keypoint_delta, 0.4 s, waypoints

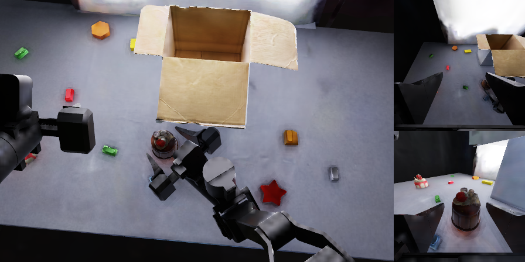R -71 699 247, -70 21 68, 70 1 72, 85. L -234 471 227, 5 66 75, 100 1 -8, 86. Camera 747, 0 93 37, 100 0 0

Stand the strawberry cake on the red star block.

R595430415505536492525586474 L500500500500500500500500500
